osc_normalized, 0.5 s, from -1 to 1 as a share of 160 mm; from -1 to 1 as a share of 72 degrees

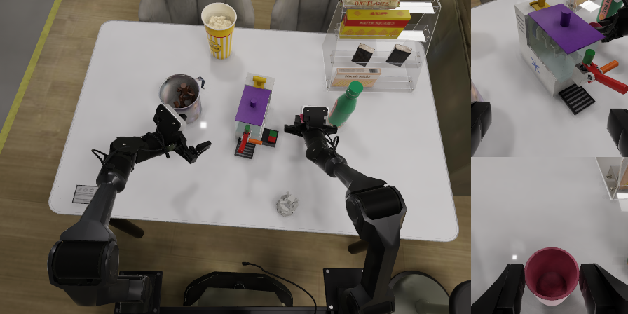R 539 -171 55, 83 4 -56, 4 -100 -1, 40. L 399 167 201, 58 -62 -53, -73 -69 0, 89. Camera 13 40 978, 38 1 -92, 6 -100 1

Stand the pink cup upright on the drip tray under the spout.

[-0.560, 0.092, 0.316, -0.006, 0.010, 0.063, 0.41, 0.000, 0.000, 0.000, 0.000, 0.000, 0.000, -1.00]
